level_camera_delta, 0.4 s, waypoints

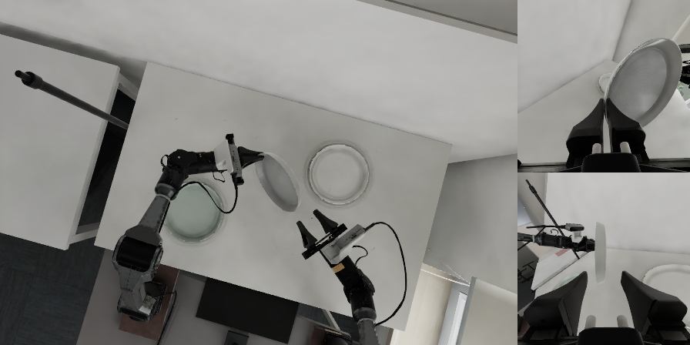R 138 1090 -82, -57 15 81, 79 37 49, 52. L 2 1117 93, 94 32 13, 22 -26 -94, 3. Camera 1264, 0 100 4, 100 0 0

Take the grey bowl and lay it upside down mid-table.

R467507533499499501493 L500500500500500500497
